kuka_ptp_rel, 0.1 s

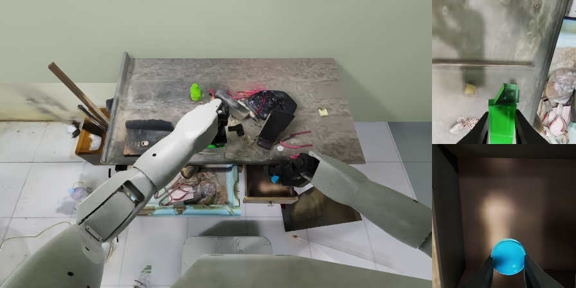R joints -14 -46 57 89 14 -26 49, 401 -197 -1, 1 25 -97, 100 -2 0, 28. L joints 28 19 -51 -71 -47 43 81, 535 59 64, -10 0 -99, -99 -11 10, 24. Torso joints -193. Base. Head 0 66. Camera 162 60 879, 41 0 -91, 0 -100 0

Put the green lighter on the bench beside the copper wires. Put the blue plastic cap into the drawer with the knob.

R: PTP_REL {A1 0.41, A2 1.95, A3 -0.13, A4 -2.90, A5 1.34, A6 2.00, A7 -0.33}
R: GRIP(0.0)
L: PTP_REL {A1 1.52, A2 -3.17, A3 0.22, A4 3.80, A5 -1.02, A6 -1.30, A7 -0.27}
L: GRIP(0.0)
